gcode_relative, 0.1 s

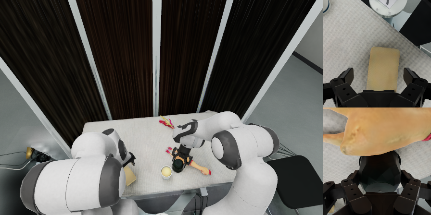R 367 -84 55, -42 27 -87, -54 -84 0, 67. L 293 244 101, -16 -22 -96, -74 67 -2, 85. Camera -117 54 1071, 71 -1 -71, 2 -100 3

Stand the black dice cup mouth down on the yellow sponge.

T1 G91 G1 X1.6 Y0.3 Z1.8 A0.0 B0.0 C-0.2 S34.8
T2 G91 G1 X5.7 Y-4.8 Z1.1 A-2.2 B0.9 C2.3 S85.0
